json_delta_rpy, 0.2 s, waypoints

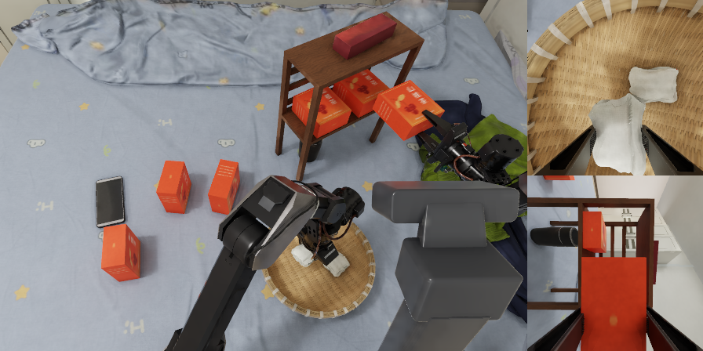R 510 -215 280, 88 48 1, -1 0 100, 49. L 286 50 69, 5 3 -100, -79 -60 -6, 44. Camera 0 194 876, 53 -4 -85, -4 -100 2

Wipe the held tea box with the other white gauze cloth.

{"right": {"position": {"x": 0.8, "y": -2.0, "z": -5.9}, "rotation": {"roll": -0.2, "pitch": 0.9, "yaw": -0.2}, "grip": 0.05}, "left": {"position": {"x": -0.4, "y": 4.2, "z": -18.3}, "rotation": {"roll": 0.7, "pitch": 0.4, "yaw": 0.0}, "grip": 0.00}}
